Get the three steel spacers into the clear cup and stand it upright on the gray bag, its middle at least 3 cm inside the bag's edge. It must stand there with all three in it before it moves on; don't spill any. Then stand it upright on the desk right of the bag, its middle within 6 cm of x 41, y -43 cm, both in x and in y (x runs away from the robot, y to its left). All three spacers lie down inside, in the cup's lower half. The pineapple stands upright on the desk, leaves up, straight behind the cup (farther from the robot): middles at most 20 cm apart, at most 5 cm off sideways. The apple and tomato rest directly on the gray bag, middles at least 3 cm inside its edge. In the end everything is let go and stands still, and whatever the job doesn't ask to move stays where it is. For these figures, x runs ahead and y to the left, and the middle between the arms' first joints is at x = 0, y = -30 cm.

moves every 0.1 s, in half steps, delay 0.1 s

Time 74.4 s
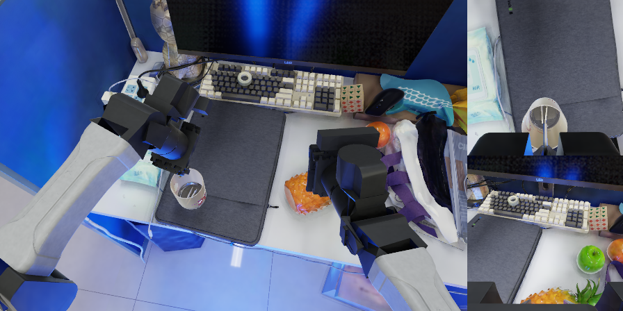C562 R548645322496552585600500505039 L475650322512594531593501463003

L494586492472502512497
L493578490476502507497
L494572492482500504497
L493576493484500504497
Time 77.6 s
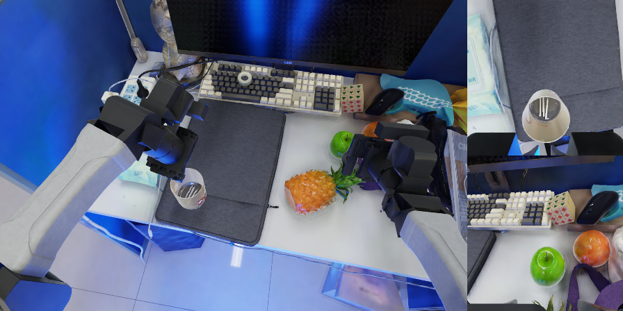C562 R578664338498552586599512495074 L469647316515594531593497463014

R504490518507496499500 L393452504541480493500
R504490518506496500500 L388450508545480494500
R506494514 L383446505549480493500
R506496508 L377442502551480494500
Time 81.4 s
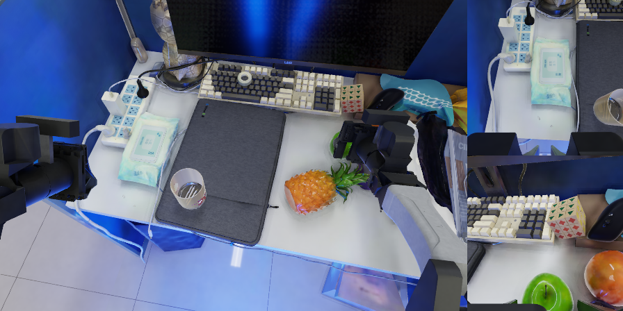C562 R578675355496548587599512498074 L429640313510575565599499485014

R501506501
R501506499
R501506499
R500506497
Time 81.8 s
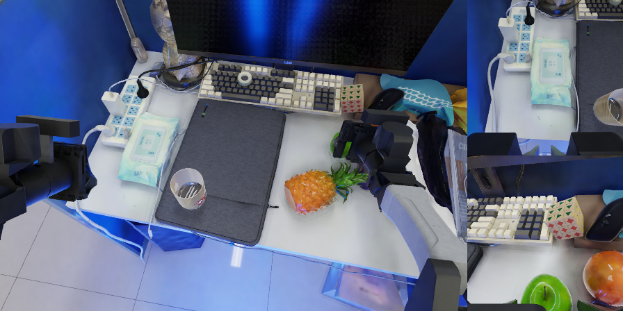C562 R579675355497548588599512497074 L429640313510575565599499485014

R500506497
R500506497
R500506497
R500506497497498500460
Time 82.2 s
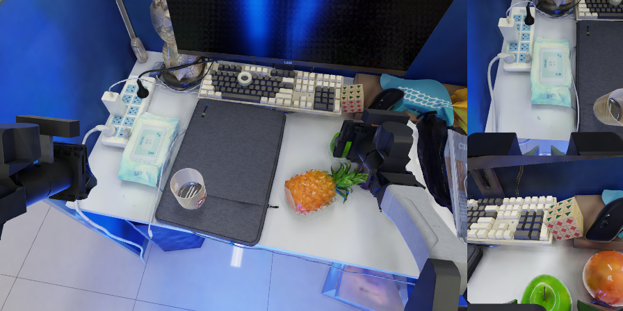C562 R579675355497548588599512496074 L429640313510575565599499485014

R500506497497498500460
R500504497497498500460
R500504497497498500460
R500502497497498500460
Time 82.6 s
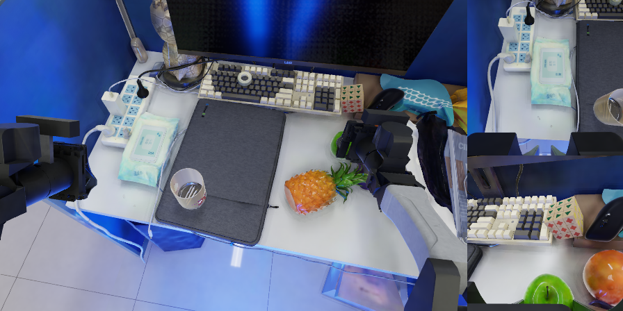C562 R579675355497548588599512496057 L429640313510575565599499485014

R497504497497498500460
R497502497
R499502496
R500502497
R500502497
R499502496
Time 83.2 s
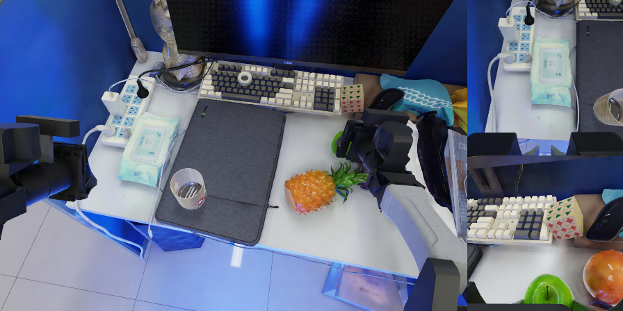C562 R579675356497548587599512496057 L429640313510575565599499485014

R499502496
R499504496
R500502497
R500502497
R500504497
R497502497
R500502497
R500504497
R500474492500500500490
R497446486503500500490
R496416476
R494386466
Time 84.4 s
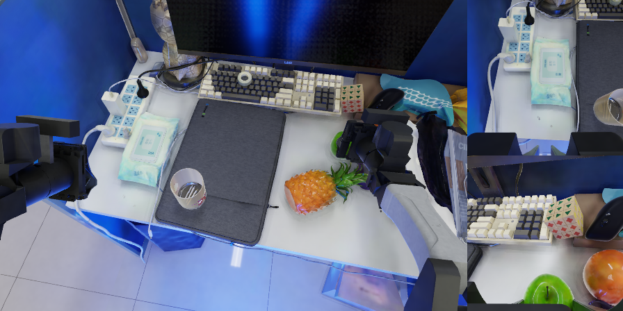C562 R578675354497551586599512496057 L429640313510575565599499485014

R472374472506496500490
R450364482513494498490
R410382503516488498490
R374402519518482498490
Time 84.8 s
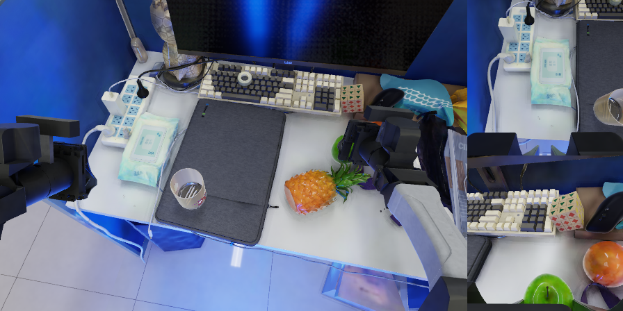C562 R573668349494556582599513498057 L429640313510575565599499485014

R357414531518480498490
R359424535520482500490
R369436539518486501490
R377456542516488501490
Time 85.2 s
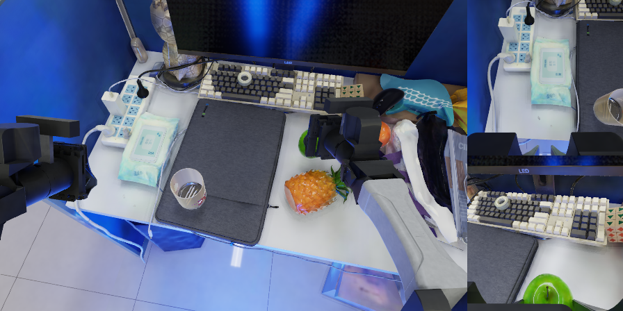C562 R547660351481553583598512515057 L429640313510575565599499485014

R380478539510490501490
R376488535507490501490
R377486533507490504490
R377480533509490506490
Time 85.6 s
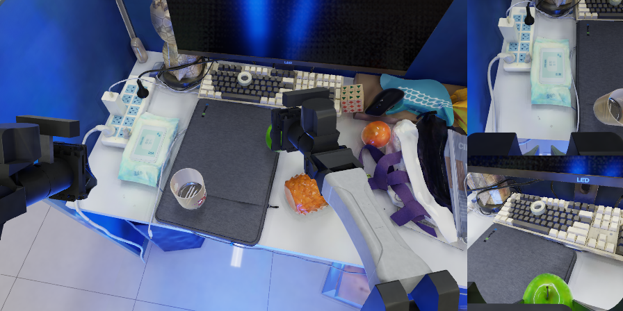C562 R526661355473553580596511525056 L429640313510575565599499485014

R411494539510496504490
R442514544510500504490
R475530540507506504490
R493536538507508504490
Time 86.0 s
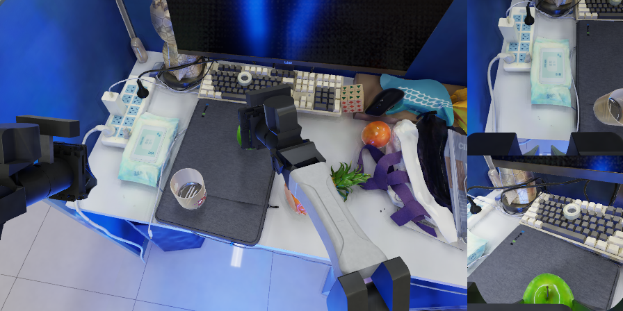C562 R512666359467553578594511532056 L429640313510575565599499485014

R503524531509510506490
R503502531514510506490
R504498530514508506490
R504498527511508506490
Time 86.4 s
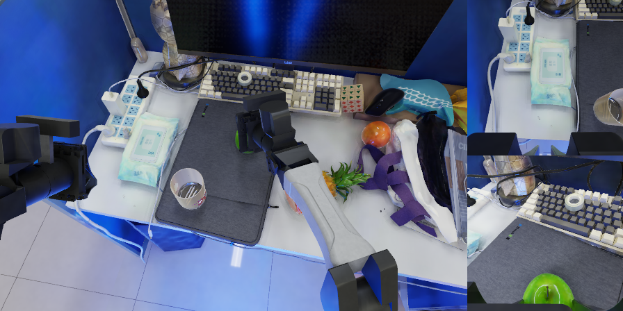C562 R511670360467554578594512532056 L429640313510575565599499485014

R504498524510508504490
R506498523510508504490
R506498523510508504490
R506498523510508504490
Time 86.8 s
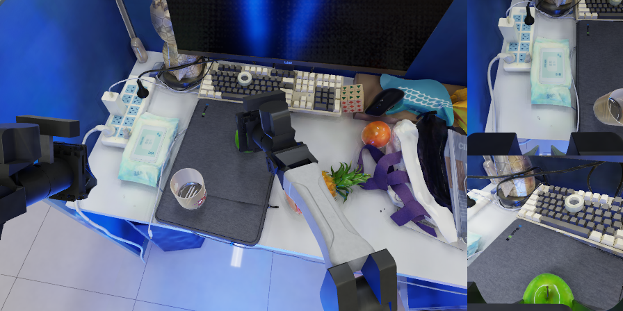C562 R511670360467553578594512532056 L429640313510575565599499485014

R504498521510508504490
R504498516507506504490
R504498510504504501490
R504500504
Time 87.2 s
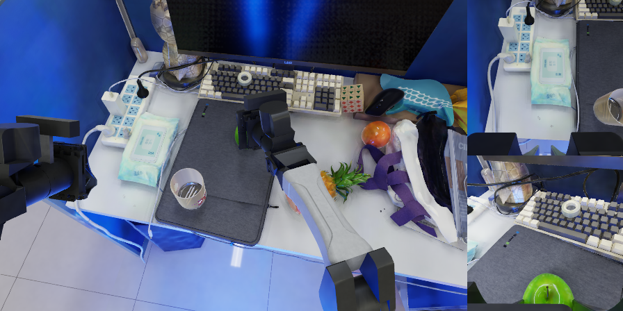C562 R511670363469550581595512529056 L429640313510575565599499485014

R504500501
hold
hold
hold
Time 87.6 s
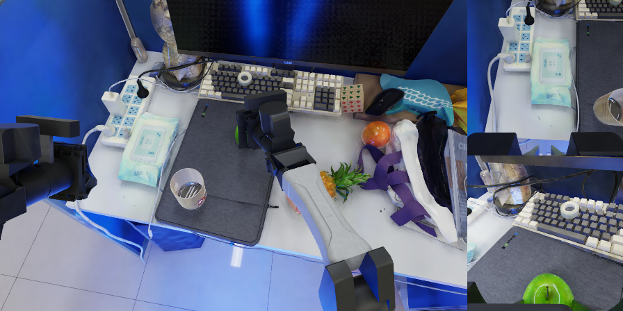C562 R511670363469549581595512529056 L429640313510575565599499485014

hold
R503498500500500500519
R501498499500500500519
R501500499500500500518
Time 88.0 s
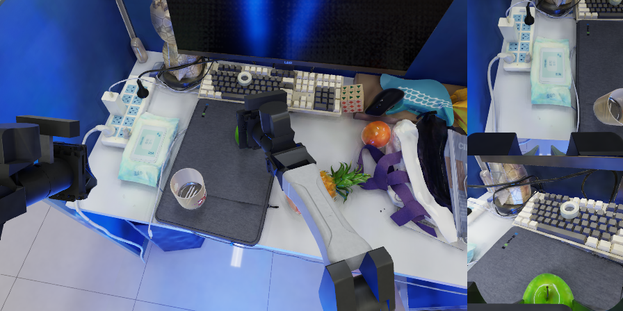C562 R512671363469549581595512529073 L429640313510575565599499485014

R499496499
R496488501
R496486501
R496486501
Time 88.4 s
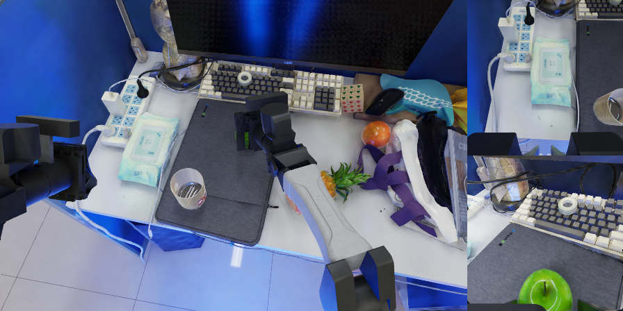C562 R513672363470550581595512528074 L429640313510575565599499485014

R496486501
R496486501
R496486501
R496464499
R497442497
R500410492506500503500
R501382487509500503500
R514358466507500501500
R522328449509500503500
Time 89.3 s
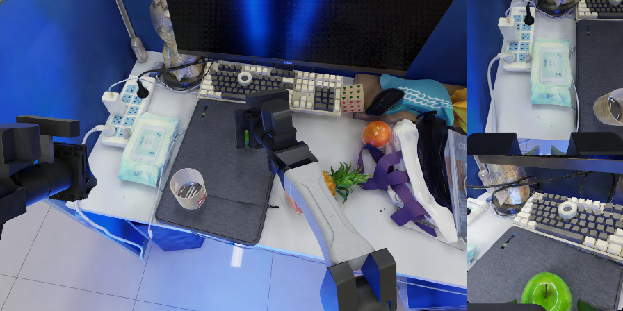C562 R513668362470551580595512528074 L429640313510575565599499485014

R563344453510518496500
R603388458510536487500
R643460472504554479500
R664520485497564475500
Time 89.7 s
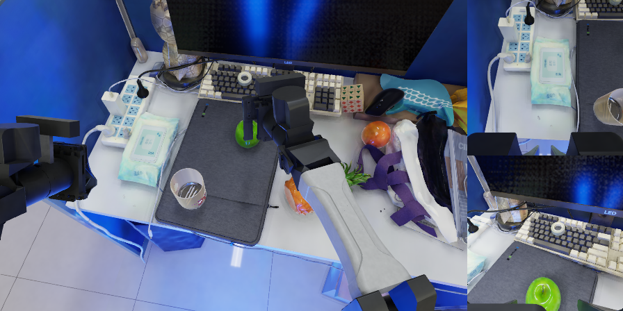C562 R523647356480547586598507518074 L429640313510576565599499485014

R671544495497568472500
R670536493501570473500
R665510495510570473500
R660494497515570473500
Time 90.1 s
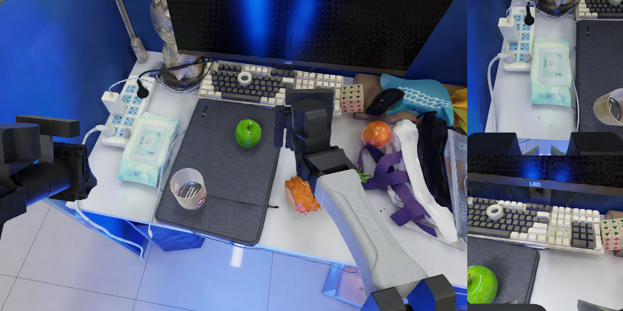C562 R548661354517553583599491486074 L429640313510575565599499485014

R657490497518570473500
R658498496518570473500
R647518493514566474500
R637538492507562476500
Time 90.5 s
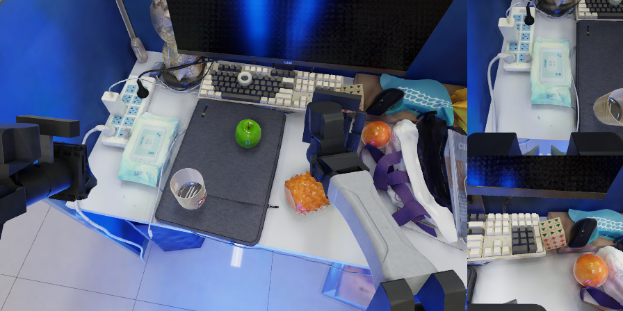C562 R571658354549541577587481454074 L429640313510575565599499485014

R606548489503548480500
R576538491501536484500
R542508500506522491500
R520488506510514496500
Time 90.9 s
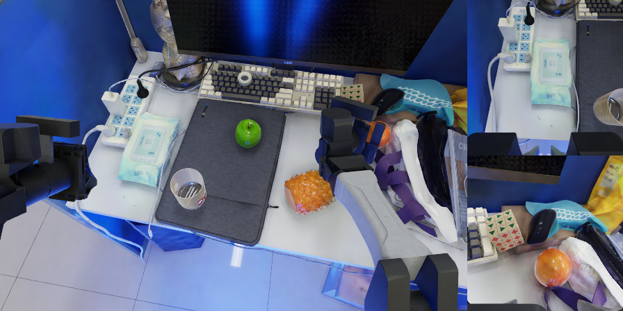C562 R585667351567538564574472439074 L429640313510575565599499485014

R507484510510508499500
R503486511508504500500
R503490511506502500500
R500492511506502500500
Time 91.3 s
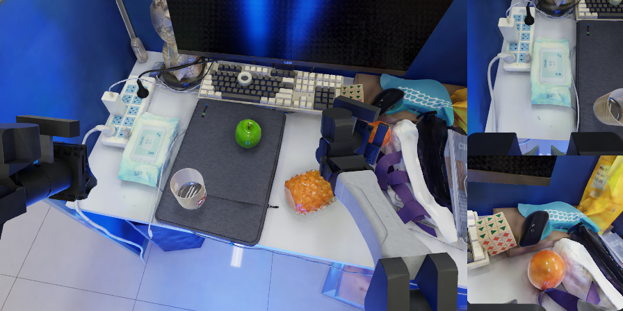C562 R586666351569536563572472437074 L429640313510575565599499485014

R501494510
R501500504
hold
hold
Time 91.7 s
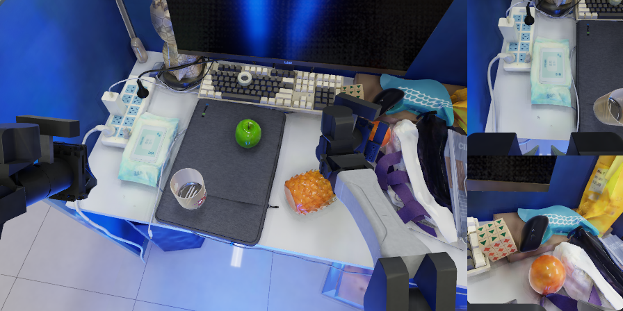C562 R586665353570534563572474435074 L429640313510575565599499485014

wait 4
R510510507
R520518514
R538532527
R553542535
R554540539
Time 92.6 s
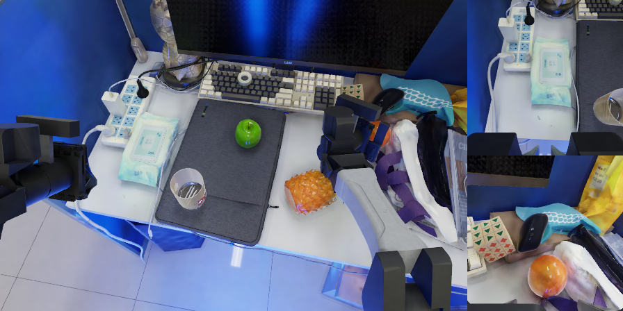C562 R590670355572534561570474433074 L429640313510575565599499485014

R547536541499494501500
R531524537497490500500
R517512534497488500500
R509506531497488500500
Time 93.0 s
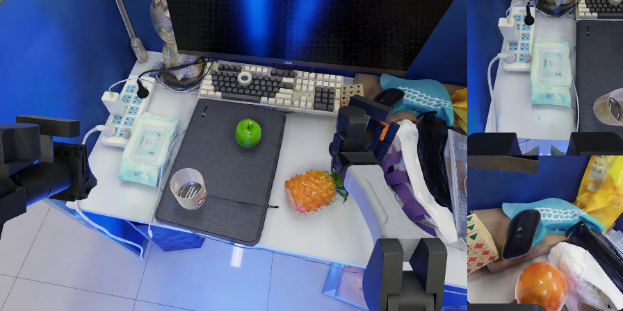C562 R599676360573534559568475431074 L429640313510575565599499485014

R509504531497488500500
R506506520494490500500
R503510508492490500500
R497512500489490500500
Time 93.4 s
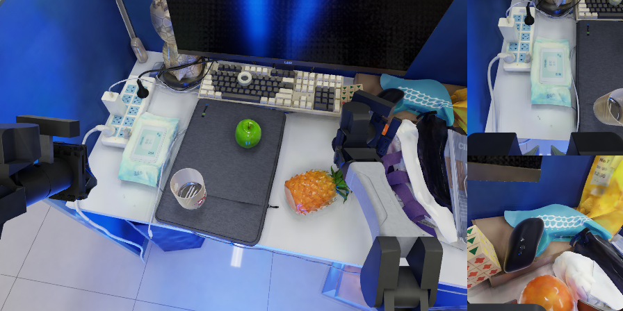C562 R601675364573532561568478430074 L429640313510575565599499485014

R494512500487490499500
R493512499487490499500
R493512499487490499500
R494512497490492499500
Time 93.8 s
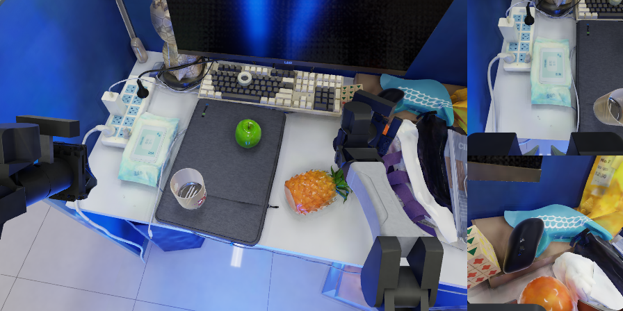C562 R601675364572532562570476432074 L429640313510575565599499485014

R497510497492494500500
R497508497494496500500
R500506497
hold
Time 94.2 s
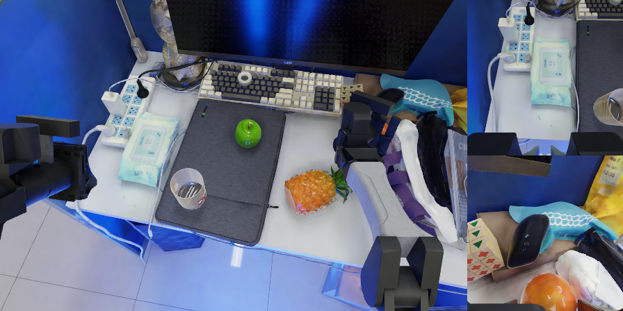C562 R600677364570535563572474435074 L429640313510575565599499485014

hold
hold
hold
R501500499500502500460
R501500499500502500460
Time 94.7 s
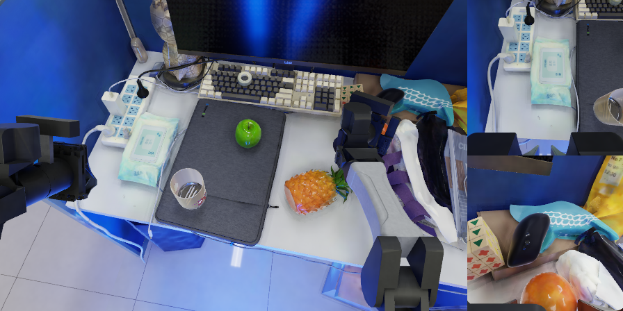C562 R600677364569535563572474435063 L429640313510575565599499485014

R501500499500502500460
R500498500503502500460
R500500500503502500460
hold
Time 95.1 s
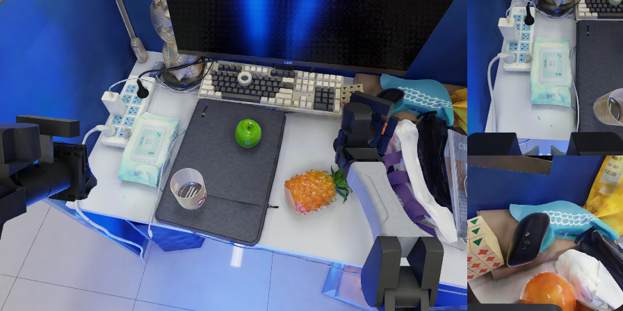C562 R600677364569535563572474435062 L429640313510575565599499485014

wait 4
R500468494
R499438490506502500490
R496402479507500499490
R493368468507500499490
R474346461510496499490
R459330459513494498490
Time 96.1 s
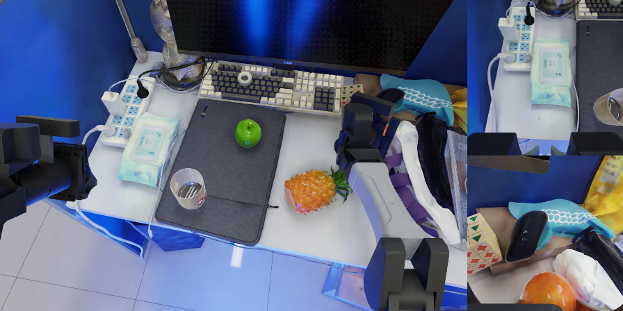C562 R599673360569537563572473437062 L429640313510575565599499485014

R425352457513482498490
R402386460511472497490
R374428463508460497490
R350456476508452500490
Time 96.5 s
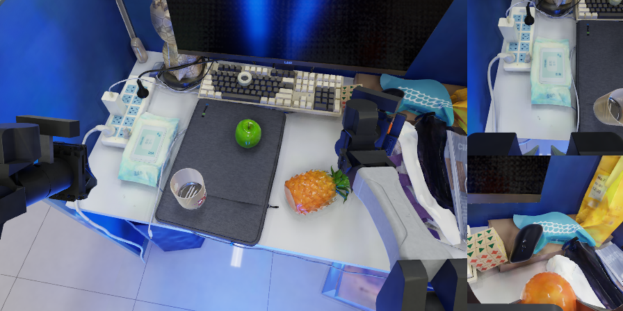C562 R590660352565535568576472442062 L429640313510575565599499485014

R339464481510446501490
R339454484511446503490
R344438484516446504490
R346424486520446506490
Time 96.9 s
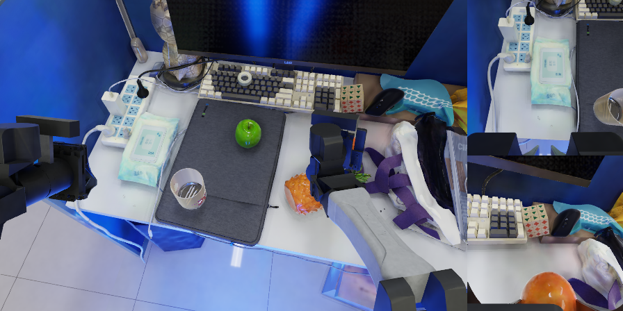C562 R566667346547541579588470464062 L429640313510575565599499485014

R344422484520446506490
R343428483520446506490
R341436478517446506490
R340442474514446506490
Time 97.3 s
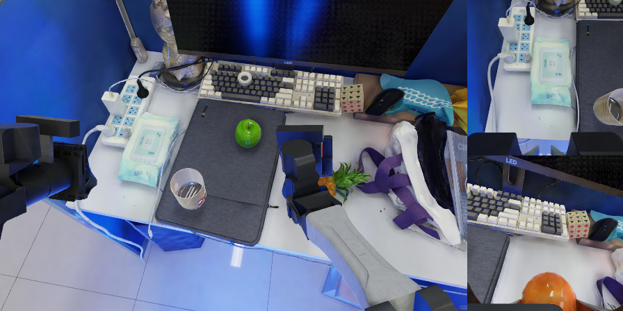C562 R544666341526540588595472485062 L429640313510575565599499485014

R341444473514446506490
R343442471514446506490
R347440470514446506490
R351438471514448508490
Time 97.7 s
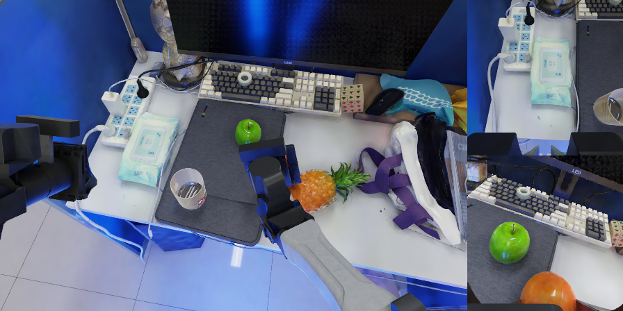C562 R522669336505541591596472507062 L429640313510575565599499485014

R381458490514460508490
R410482506514470508490
R442498519514480506490
R459518524510486504490
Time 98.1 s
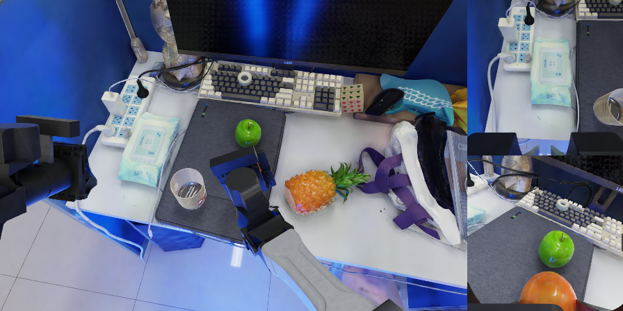C562 R508668334490538592595475520062 L429640313510575565599499485014

R469524520507490501490
R472512517509490503490
R475498511507490501490
R476496507504492501490
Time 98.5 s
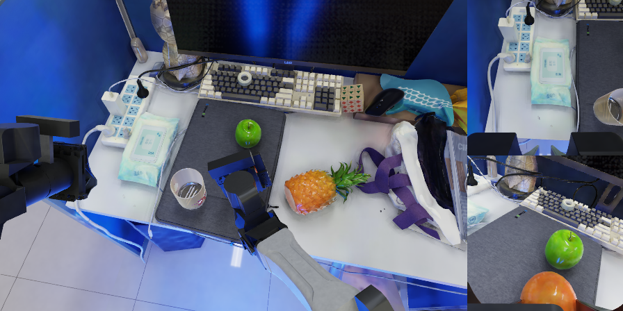C562 R507672336489535593595475520062 L429640313510575565599499485014

R479498504503492500490
R480496503501492501490
R480498503500492500490
R480498503500492500490
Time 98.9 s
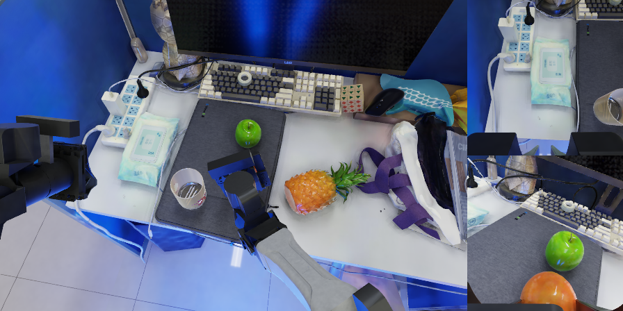C562 R507672336489535593595475520062 L429640313510575565599499485014

R482498502500492500490
R487498502500494500490
R492498500
R493498501
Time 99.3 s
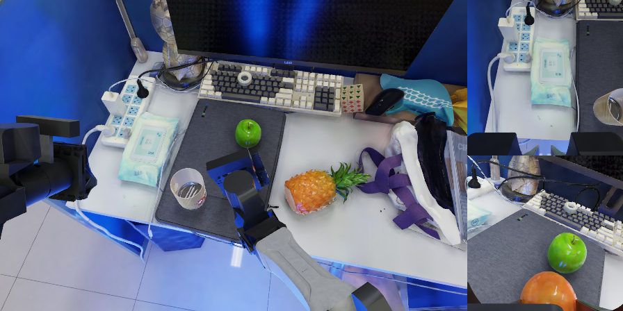C562 R506672337487535593594475522062 L429640313510575565599499485014

R494498500
hold
hold
hold
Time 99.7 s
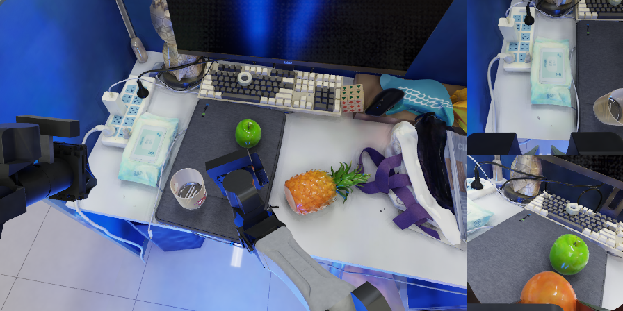C562 R505672337486535593594475523062 L429640313511575565599499485014

R501498499500500500514
R501498499500500500513
R500500497500500500513
hold
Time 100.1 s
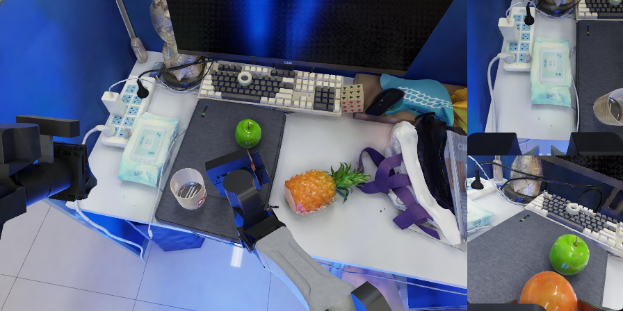C562 R505672337486535593594475523075 L429640313511575565599499485014

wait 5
R503474497
R503448494503500500500
R503420489
R504388484507500504500
